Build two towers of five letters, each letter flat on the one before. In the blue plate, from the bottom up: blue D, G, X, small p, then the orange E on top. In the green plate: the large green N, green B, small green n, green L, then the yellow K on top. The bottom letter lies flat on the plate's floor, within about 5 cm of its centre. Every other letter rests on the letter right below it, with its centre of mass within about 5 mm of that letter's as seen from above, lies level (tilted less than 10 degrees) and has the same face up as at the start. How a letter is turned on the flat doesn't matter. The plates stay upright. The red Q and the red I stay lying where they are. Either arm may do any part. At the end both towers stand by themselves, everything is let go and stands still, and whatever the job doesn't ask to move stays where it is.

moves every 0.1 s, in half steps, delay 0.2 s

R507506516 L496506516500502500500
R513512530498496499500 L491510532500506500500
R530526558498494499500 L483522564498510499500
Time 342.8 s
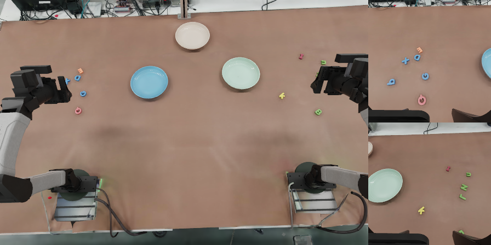C568 R635694366495566575600505502074 L374701357495570571600502505073

R541542582497488498500 L477538590496516500500
R556562605492484498495 L470556619494522499495
R563570618492478498495 L466566630496526500495
R572570625497476498495 L460570641498530499495
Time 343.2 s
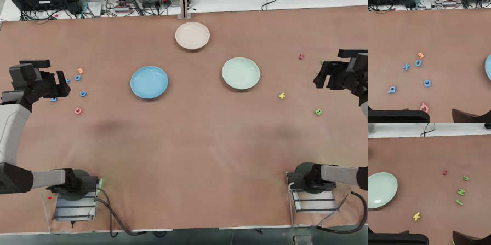C568 R643698375495567574600504503071 L369704369497571571600501502071

R578572624498474499495 L457572643501532498495
R581578617498472499495 L456576636501532498495
R584584611498472499495 L458582625501532498495
R582596596498474499495 L467588601498528499495
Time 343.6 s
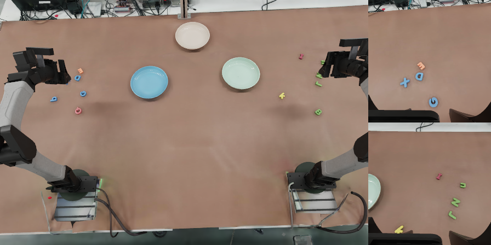C568 R657708394491569572600503509059 L361714391505571570600501492057

R579604583496474500495 L472594583497526498495
R563610563496478500500 L482594556497520498495
R554610551497480501500 L486594541497516498495
R532606529496484503500 L493584521497512498495
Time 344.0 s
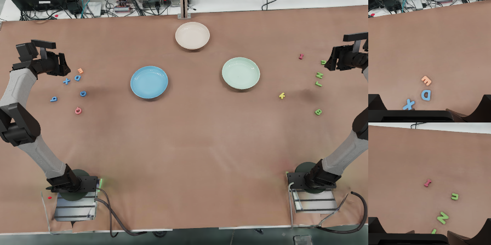C568 R672721409486569571598502517055 L354725406512571569598501482054

R520598525496486503500 L497574514497510498500
R511582518499490502500 L499556506497506498496
R507570513499492502500 L500550500495504497495
R503554506499494502500 L500552496493504496500
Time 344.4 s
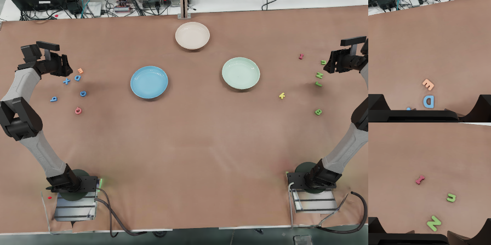C568 R676733413483571569597502522055 L353730409515570570598502478047

R501552498495496504500 L502554492491504495500
R499556493493496505500 L501556489489504496500
R497558489490496506500 L501558487489504496500
R496560486489496508500 L501556487489502496500
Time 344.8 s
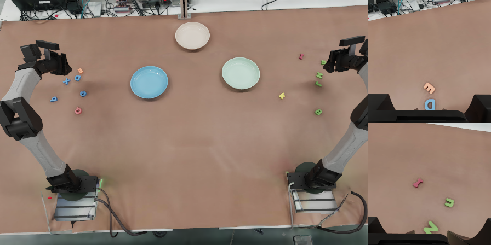C568 R677732415483568572597500523055 L353730410515568571597502478041

R496560486489496508500 L502544488490502497500
R497556485490498506500 L502522492494502499500
R496540486491498504500
R498518492 L502492501
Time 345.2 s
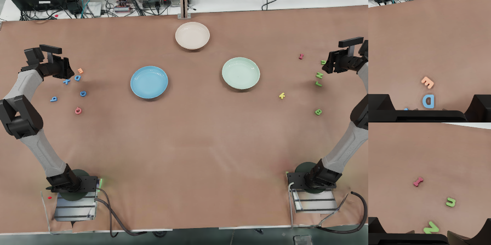C568 R677738414481569569597502524055 L353737408517572567597499477041

L502492501
R500492500 L502492501
R500492500 L500492500
R500492500 L500492500
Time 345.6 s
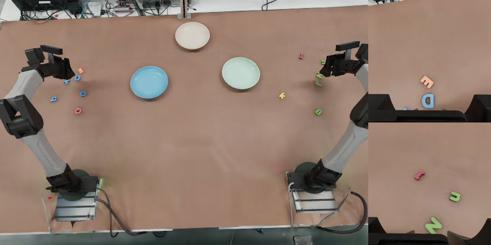C568 R676741413480571568597504525055 L353737408517572567597499476041

R500492500 L500492500
R500492500 L500492500
R500494500 L500494500
R500494500 L500492500
R500494500 L502492501
R500494500 L502492501
R500494500 L500494500
R500494500
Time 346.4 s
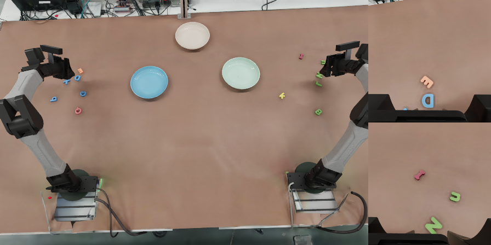C568 R676741413480571568597504525055 L353737408517572567597499476041

R500494500
R502514513503500499496 L499510513504500500500
R504532525506500497500 L499524527508502502500
R503554531506498497500 L499540534508504502500
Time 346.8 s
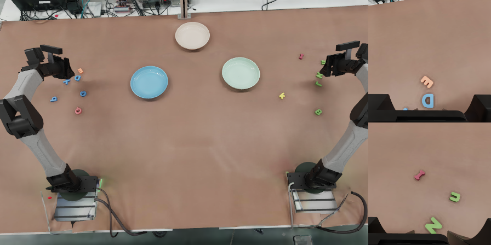C568 R676740413480571568597504525055 L353737408517572567597499476041

R503572536506498497500 L499556538508504502500
R501562531 L499552531506504501500
R500552521503498499500 L501550531506504501500
R499538513 L502540533508504502500
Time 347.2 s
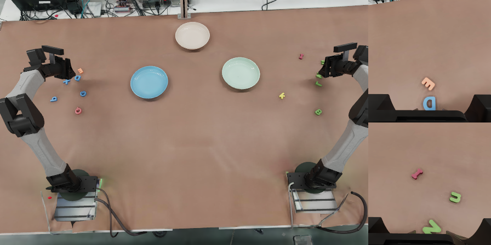C568 R677748415479571567597504525051 L353743410517572567597499476041

R499534511504498497500 L501538535509504500500
R497532510 L504532530507504499500
R497534505 L504530521506504501500
R495534504 L505524516506504501500
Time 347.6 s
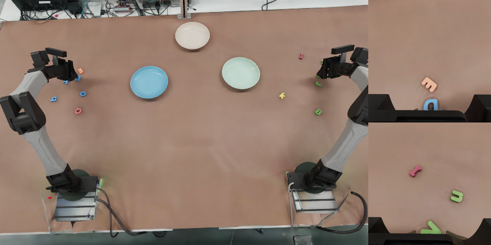C568 R678749416480571568597503525051 L352747412518572567597499475041

R495532504 L506526515506504501500
R495532504 L506532510503502499500
R495532504 L508540507
R497530501 L508546502
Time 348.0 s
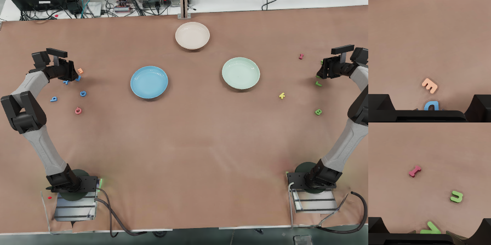C568 R678750416480570568597503525051 L352747413518571568597500474041

R495522497 L508546502
R496510500 L509544500
L510542499
R498496503 L508542498
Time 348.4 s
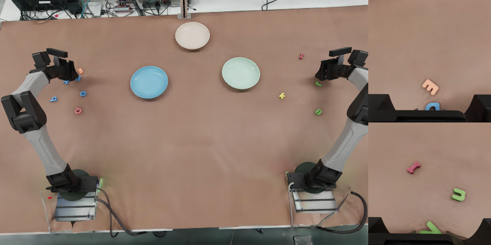C568 R678754416480571567597503526051 L352748414518571568597500474041

R497498501 L509542496
L509538496
L508524498
L505504503
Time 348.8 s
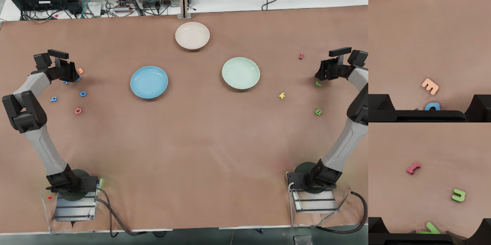C568 R678754417480570568597503526051 L352753413518572567597499474041

L505492507
L504494505
L503494502
L502496501
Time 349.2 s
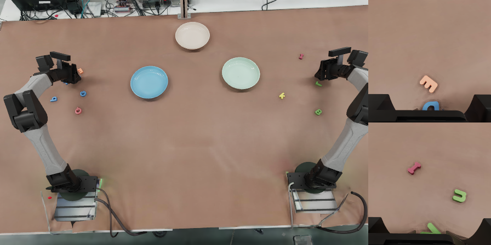C568 R677754417480570568597503526051 L353754413519571567596500474041

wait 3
R500496500500502500495 L500498500498500499495
R500498500500502500495 L500496500498500499495
R500496500500500500495 L500496500498500499495
R502496501500500500495 L500496500498500499495
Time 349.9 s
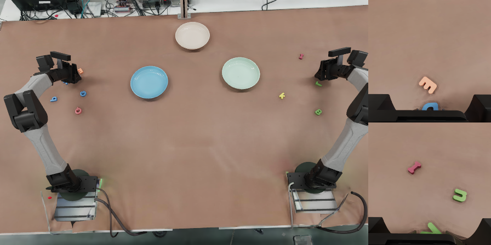C568 R677754416479571568597503526042 L353754413519571568596499473032

R502494501500500500495 L500496500498500499495
R502496501500500500495 L500496500497500501495
R502494501502500501495 L500498500497500501495
R502496501500500500495 L497498501499500502495
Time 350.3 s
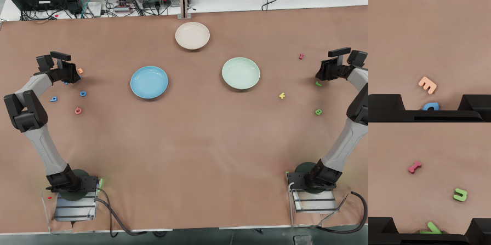C568 R677754416479571568596503526038 L353754413519571567596499473028

R502496501500500500495 L500500500500500500495
R502496501500500500495 L499504497497500501495
R502496501500500500495 L499504497497500501495
R502496501500500500508 L500502500500500500495
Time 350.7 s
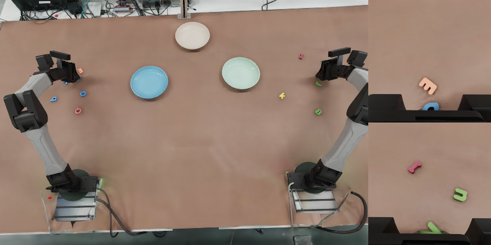C568 R677754416479571568596503526036 L353753413519571567596499473026

R502496501 L500502500500500500508
R501496503
R502496501
R502496501
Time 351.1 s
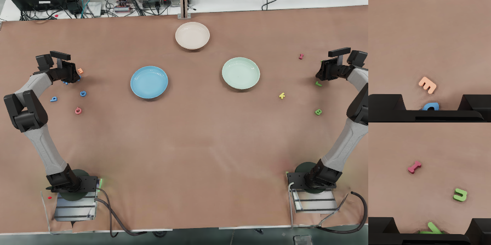C568 R677754416479571568596503526036 L353753413519572567596499473026

R500498500
hold
hold
R501482503504500500500 L498482503503500502500
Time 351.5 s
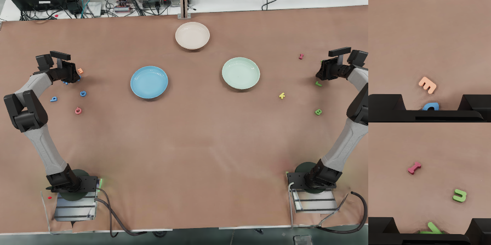C568 R677754416479571568596503526036 L353753413519572567596499473026

R502466505508500498500 L498464508508500502500
R500432512514500496500 L500428512514500503500
R498398515519500495500 L503392515520500505500
R474360522523500492500 L537354520525502505500
R449330529525498491500 L567316524528504507500
R405340534521496496500 L609314522525506505500
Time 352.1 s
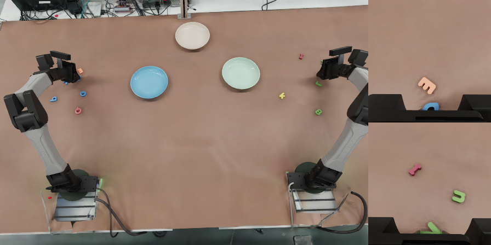C568 R677749417480569570596501526036 L354751414520571567596499472026

R373364534514496499500 L636332519520506502500
R355408522505498503500 L648376502510504499500
R351444508497500505500 L647416488501502498500
R355468497492504507500 L639446472495498497500
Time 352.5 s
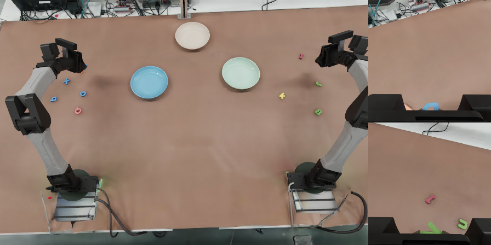C568 R658727424475561575594496534036 L377731419527564572593503463026

R362472494491506504500 L634452469495496497500
R363470490494508503500 L631450466497496498500
R362468489495508504500 L632444464498496499500
R361472482495506504500 L633446460500496500500
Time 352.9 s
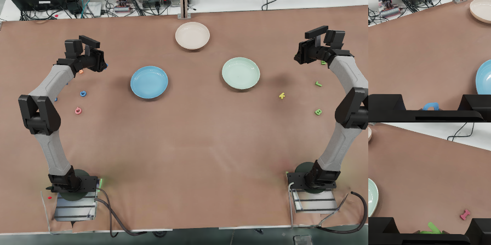C568 R632727424470565570592500540036 L404731414533568566590500456026

R362474476496506503500 L631454454500496500500
R365482470495508502500 L621470448500496500500
R366490464495508502500 L611482445497496501500
R376500460495508502500 L590494450497494501500
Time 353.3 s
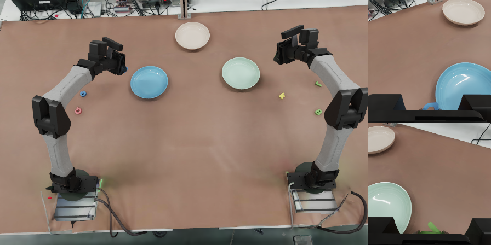C568 R606725421466567566589502545036 L431729407537570562586499450026

R384514458493508501500 L574508454497492501500
R407532462494510499500 L548524467499490502500
R424546464494510499500 L529542477499490502500
R450564474494512499500 L506550490501488503500
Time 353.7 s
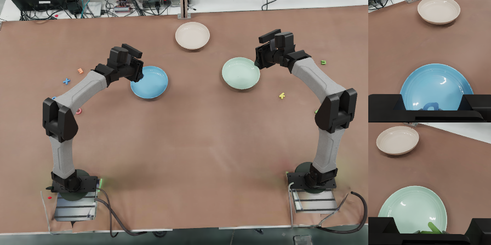C568 R583725413463568563587503548036 L448730398539571559584498446026

R470580483494512499500 L496548503502488501500
R490584494497512498500 L492528514505488498500
R495578504498512499500 L493512517507490499500
R501558510501512498500 L492502514508492498500
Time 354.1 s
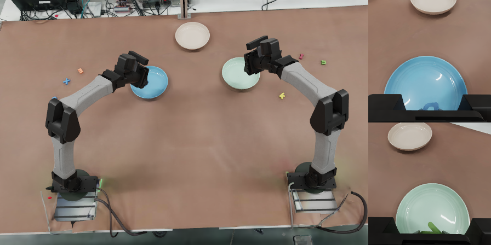C568 R575731408463571561587504548036 L450737394537573557585498447026

R499540511502510501500 L492500514507492499500
R498528508503508502500 L491500511505492498500
R498526508503508502500 L491500511505492498500
R498528503502508501500 L493500508504494500500
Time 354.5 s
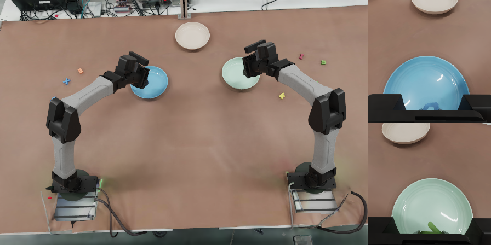C568 R575735409465571561588504547036 L450737395537572558585498448026

R498528503502508501500 L494498506
R499526502 L495494504
R498518503 L498494503
R500510504 L497494501
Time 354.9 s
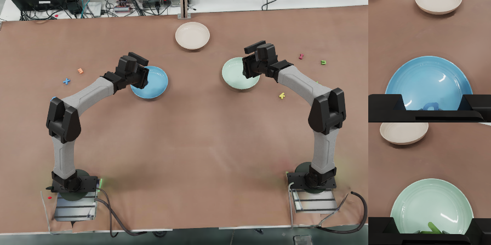C568 R575737409466571562589504545036 L450738396536572560587499450026

R501502503 L498494499
L498494499
L498494499
L498494499
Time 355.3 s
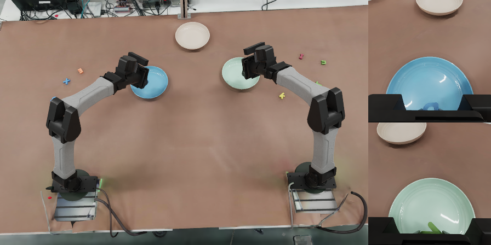C568 R575738410466570563590504544036 L449738396535571560587499450026

L498494499
L498494499
L500494500
L500494500
L501496498
R499516511 L505512512501500498500
R495532522503500502500 L508528523504500497500
R495532522 L508528523
R495536525 L510544526
R497528526 L507558524
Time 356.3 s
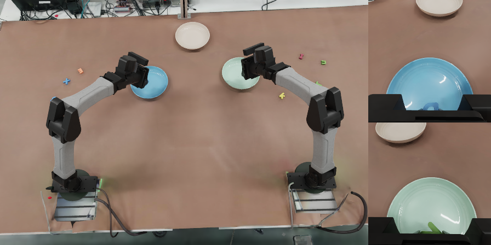C568 R575742411467570563590504544036 L450738397536570562587499450026

R497526526 L505566524
R496524523 L503560523
R496520516502500501500 L502548517
R498512512 L501538514500500500500
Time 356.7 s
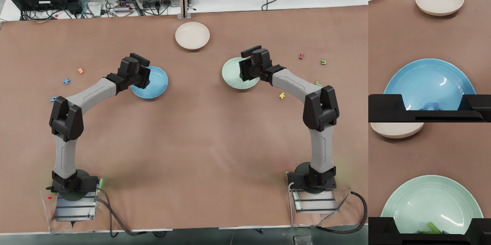C568 R574748412467570563590504544036 L451744398536570561587499450026

R499508511 L500534512
R501508510502500501500 L498542508497500501500
R501514507 L496550503494500503500
R503518504 L496554500494500503500
